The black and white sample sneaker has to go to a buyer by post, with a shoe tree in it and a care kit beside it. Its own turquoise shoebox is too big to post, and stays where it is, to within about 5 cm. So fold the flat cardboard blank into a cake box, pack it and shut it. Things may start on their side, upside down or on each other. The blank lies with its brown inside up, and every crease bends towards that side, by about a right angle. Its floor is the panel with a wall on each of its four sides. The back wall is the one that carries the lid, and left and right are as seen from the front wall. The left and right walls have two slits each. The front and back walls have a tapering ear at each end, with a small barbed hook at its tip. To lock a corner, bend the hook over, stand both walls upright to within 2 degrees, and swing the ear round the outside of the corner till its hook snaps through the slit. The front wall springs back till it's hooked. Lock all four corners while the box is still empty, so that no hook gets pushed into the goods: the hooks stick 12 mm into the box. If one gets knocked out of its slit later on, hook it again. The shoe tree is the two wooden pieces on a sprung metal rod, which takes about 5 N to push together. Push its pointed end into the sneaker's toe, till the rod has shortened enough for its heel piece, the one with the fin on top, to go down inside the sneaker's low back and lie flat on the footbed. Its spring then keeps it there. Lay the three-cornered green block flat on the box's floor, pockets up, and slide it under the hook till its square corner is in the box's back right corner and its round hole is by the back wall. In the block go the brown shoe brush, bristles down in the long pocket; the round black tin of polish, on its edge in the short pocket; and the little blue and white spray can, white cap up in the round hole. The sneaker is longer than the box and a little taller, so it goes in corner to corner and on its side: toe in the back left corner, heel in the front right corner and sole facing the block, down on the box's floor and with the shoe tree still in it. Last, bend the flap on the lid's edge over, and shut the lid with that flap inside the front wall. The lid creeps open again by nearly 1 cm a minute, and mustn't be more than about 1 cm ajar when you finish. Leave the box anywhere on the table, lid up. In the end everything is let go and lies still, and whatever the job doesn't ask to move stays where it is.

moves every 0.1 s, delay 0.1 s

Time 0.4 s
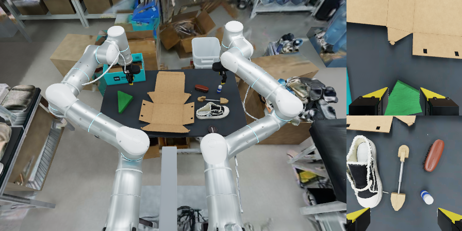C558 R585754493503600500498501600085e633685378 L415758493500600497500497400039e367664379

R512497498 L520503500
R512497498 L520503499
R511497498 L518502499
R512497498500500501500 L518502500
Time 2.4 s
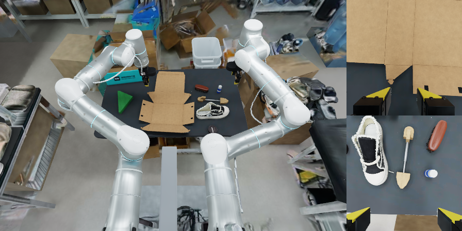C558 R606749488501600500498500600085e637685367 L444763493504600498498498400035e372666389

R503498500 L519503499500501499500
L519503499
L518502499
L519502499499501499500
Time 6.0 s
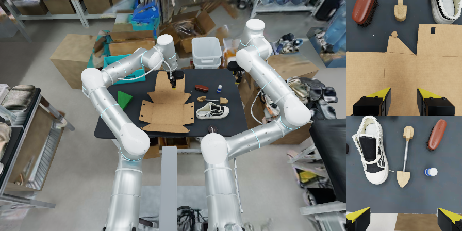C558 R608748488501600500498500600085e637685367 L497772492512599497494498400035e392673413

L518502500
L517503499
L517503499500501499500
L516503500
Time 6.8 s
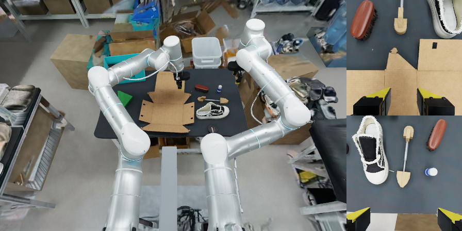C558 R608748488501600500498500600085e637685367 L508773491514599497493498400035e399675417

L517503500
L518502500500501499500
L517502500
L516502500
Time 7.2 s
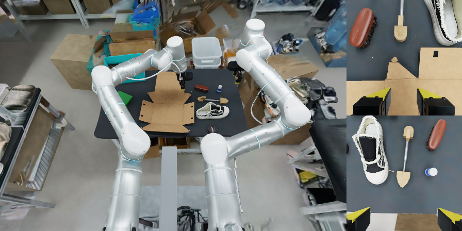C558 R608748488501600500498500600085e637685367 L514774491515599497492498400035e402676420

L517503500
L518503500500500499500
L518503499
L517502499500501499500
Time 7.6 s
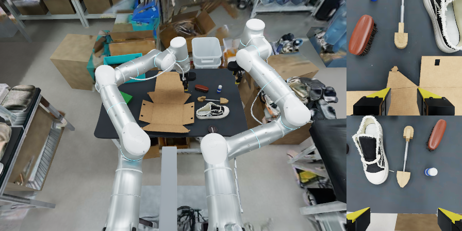C558 R608748488501600500498500600085e637685367 L520775491516599497493498400035e406677422

L517502500
L517502500
L517503500501501499500
L517502500
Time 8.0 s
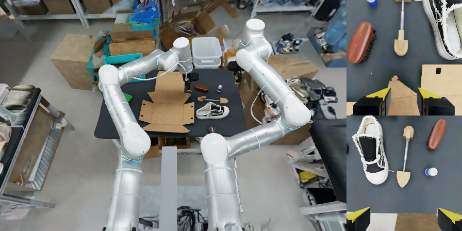C558 R608748488501600500498500600085e637685367 L526776491517599497492499400035e409679424

L516503499
L517503499
L518503499500501499500
L518502500
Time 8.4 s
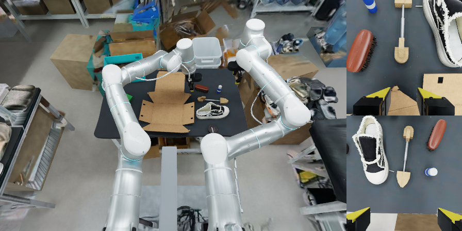C558 R608748488501600500498500600085e637685367 L532777491517598498491499400035e413680426

L517502500
L518502500
L517503499500500499500
L515503499
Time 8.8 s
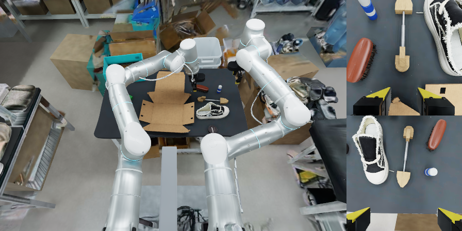C558 R608748488500600500498500600085e637685367 L538778491518598498491499400035e417681428

L513503499
L512502500500501499500
L512501500
L510501500
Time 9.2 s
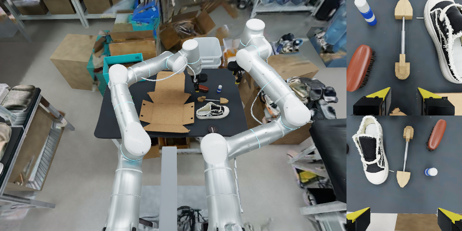C558 R608748488500600500498500600085e637685367 L542779491519598497491499400035e420683429

L510501499
L509501499
L508502500
L507501500
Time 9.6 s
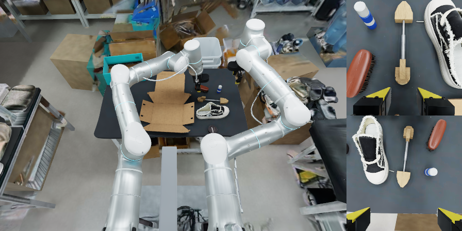C558 R608748488500600500498500600085e637685367 L545779491520598497490499400035e422683430

L507501499
L506501499
L506501500
L505501500
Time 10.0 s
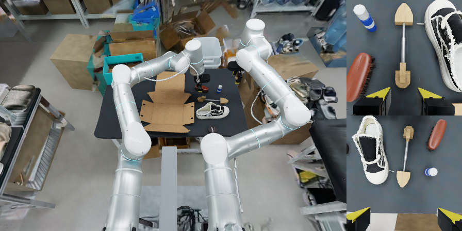C558 R608748488500600500498500600085e637685367 L547779491520598497490499400035e424684430

L505501500
L504501499
L504501499500500499500
L504501500
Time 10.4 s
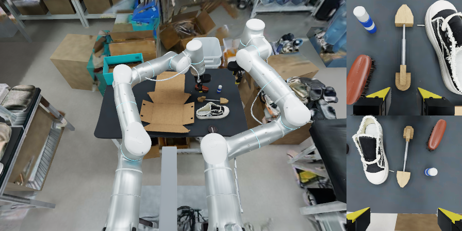C558 R608748488500600500498500600085e637685367 L549779491520598497490499400035e425685431

L503502499
L504502498
L505501499
L505501500
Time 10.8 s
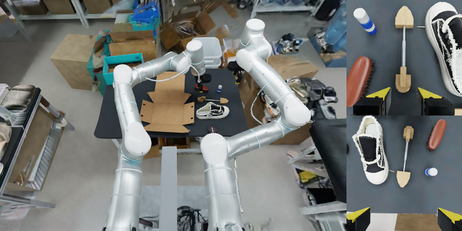C558 R608748488500600500498500600085e637685367 L550780491521598497490499400035e425685431

L505501500
L504501500
L503501499
hold
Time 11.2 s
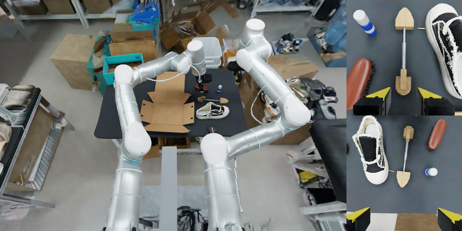C558 R608748488500600500498500600085e637685367 L551780491521598497490499400035e426685431

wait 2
L502506500
L504512500
L503516499
L503518498
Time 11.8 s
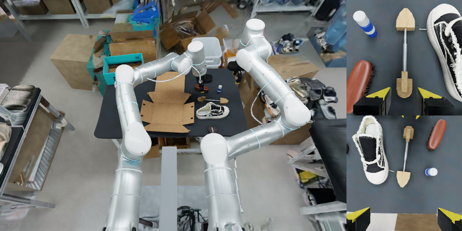C558 R608748488500600500498500600085e637685367 L552782491521598498491500400035e428686431

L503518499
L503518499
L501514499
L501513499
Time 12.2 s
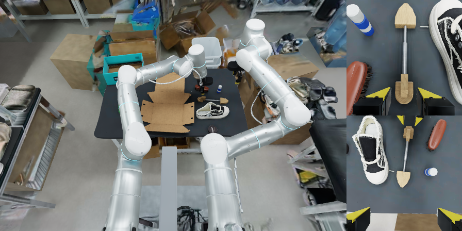C558 R608748488500600500498500600085e637685367 L554787491521598498490500400035e430687432

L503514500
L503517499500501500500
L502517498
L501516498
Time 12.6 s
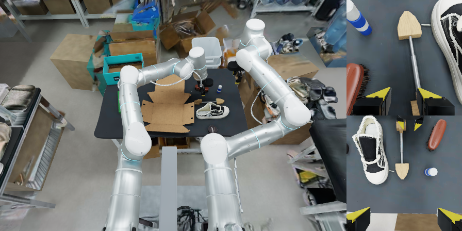C558 R608748488500600500498500600085e637685367 L555793491521598498490500401035e432688432

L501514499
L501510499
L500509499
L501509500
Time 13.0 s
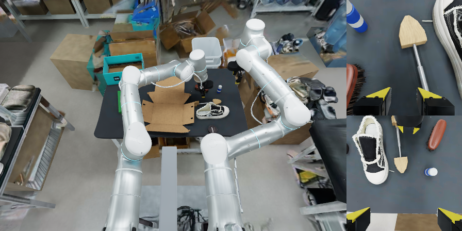C558 R608748488500600500498500600085e637685367 L556797491521598498490500401035e434689433

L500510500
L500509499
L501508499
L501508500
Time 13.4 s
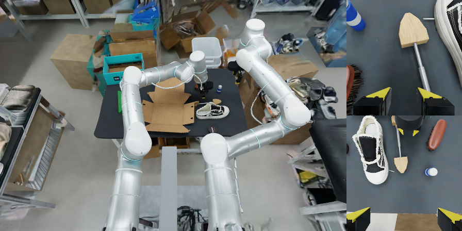C558 R608748488500600500498500600085e637685367 L556799491521598498490500401035e435690433

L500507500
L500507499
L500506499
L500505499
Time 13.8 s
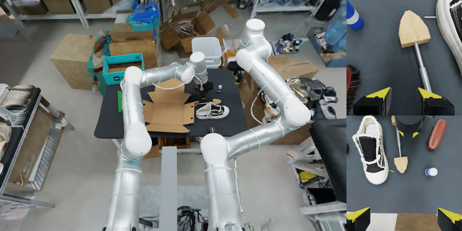C558 R608748488500600500498500600085e637685367 L557802491521598498490500401035e436691433

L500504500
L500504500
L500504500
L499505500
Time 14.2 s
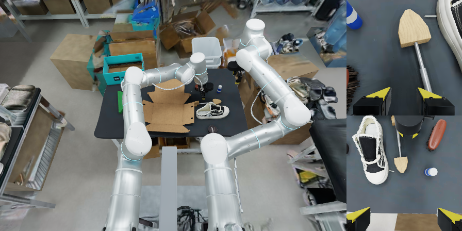C558 R608748488500600500498500600085e637685367 L557803491521598498490500401035e436691433

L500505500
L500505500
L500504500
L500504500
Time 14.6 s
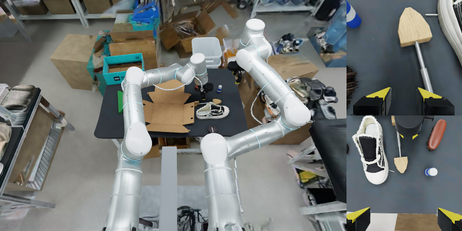C558 R608748488500600500498500600085e637685367 L557804491521598498490500401035e437691433

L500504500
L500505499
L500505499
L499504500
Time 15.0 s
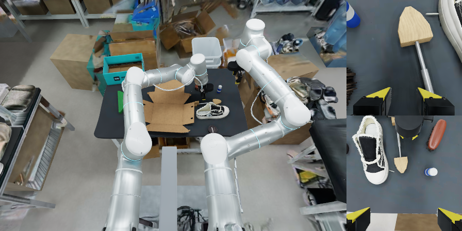C558 R608748488500600500498500600085e637685367 L558805491521598498490500401035e437692434

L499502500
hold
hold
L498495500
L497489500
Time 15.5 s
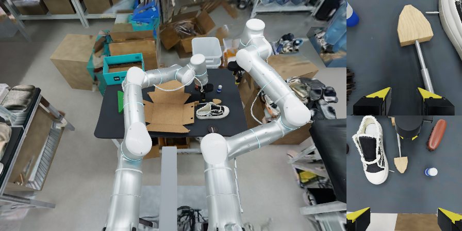C558 R608748488500600500498500600085e637685367 L557806490521598497489500401035e437692434

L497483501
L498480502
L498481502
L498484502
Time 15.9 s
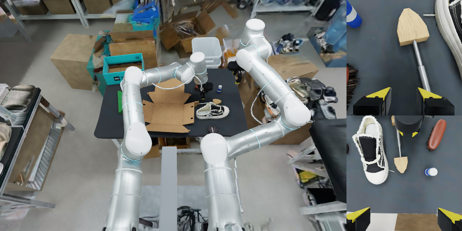C558 R608748488500600500498500600085e637685367 L556802490520598497489499401035e436691433

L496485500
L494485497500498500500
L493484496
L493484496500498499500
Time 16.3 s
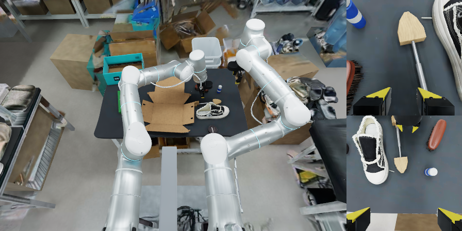C558 R608748488500600500498500600085e637685367 L554797490520598497491499400035e432689433

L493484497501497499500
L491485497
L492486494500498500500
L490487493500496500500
